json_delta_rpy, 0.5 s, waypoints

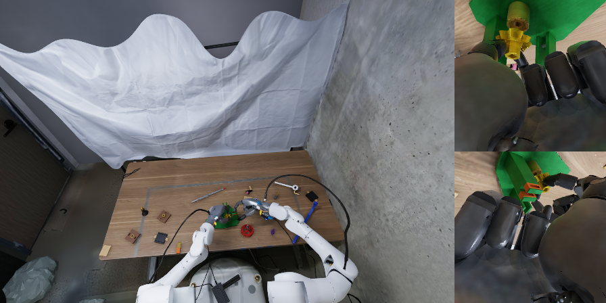R 446 -97 145, -34 55 -77, -94 -23 25, 51, tips -75 -136 221, -75 -199 222, -31 -144 124, -10 -148 122, 4 -150 111. L 482 -43 74, 11 -46 -88, 97 22 0, 14, tips -46 149 222, -46 172 223, -23 143 133, -4 147 129, 11 154 117. Camera -90 -40 1311, 67 -1 -75, -6 -100 -3

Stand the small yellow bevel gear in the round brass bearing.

{"right": {"position": {"x": -0.1, "y": -0.1, "z": -0.1}, "rotation": {"roll": 0.0, "pitch": 0.1, "yaw": 0.0}, "grip": 0.53, "thumb": {"thumb_x": -0.2, "thumb_y": 0.4, "thumb_z": 0.0}, "index": {"index_x": -0.2, "index_y": -0.6, "index_z": 0.0}}, "left": {"position": {"x": 1.6, "y": 1.0, "z": -12.5}, "rotation": {"roll": 0.1, "pitch": 0.1, "yaw": 0.0}, "grip": 0.00, "thumb": {"thumb_x": -0.1, "thumb_y": -0.1, "thumb_z": 0.1}}}
